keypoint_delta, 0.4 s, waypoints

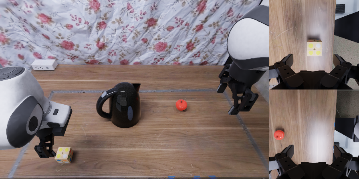R 299 380 321, 0 100 -2, 0 -2 -100, 85. L -273 552 260, 0 100 -1, 0 -1 -100, 85. Camera 688, 1 72 70, 100 -2 0

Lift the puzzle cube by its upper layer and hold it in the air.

L498528494501503508499497508
